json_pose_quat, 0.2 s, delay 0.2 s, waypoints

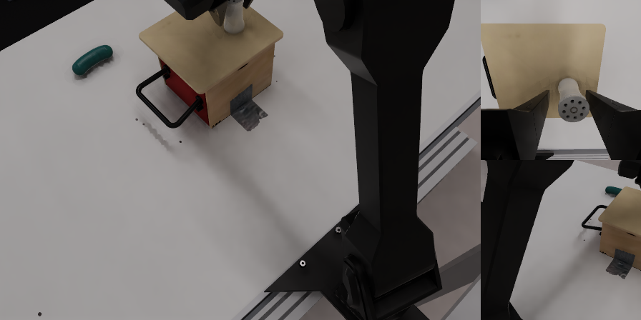R 387 -121 138, 3 -2 -100, 1 -100 2, 46. Camera 32 179 556, 36 -31 -88, -67 -75 -1
{"arm": {"position": [0.387, -0.121, 0.138], "rotation": [0.009, 1.000, 0.004, 0.015], "gripper": 0.046}}

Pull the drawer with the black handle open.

{"arm": {"position": [0.387, -0.121, 0.178], "rotation": [0.008, 1.000, 0.002, 0.018]}}
